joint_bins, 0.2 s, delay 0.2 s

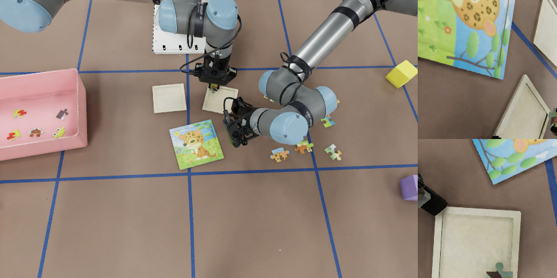R joints 15 -35 79 -91 100 91, 295 86 37, -1 0 -100, -20 -98 0, 27. L joints -39 -130 -64 -114 -157 3, 401 142 18, -57 -30 -76, -68 -35 65, 0. Camera 849 2 815, -41 6 -91, 6 100 4

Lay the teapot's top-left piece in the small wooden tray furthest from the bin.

127 128 129 128 126 128 1 128 128 128 128 128 128 0
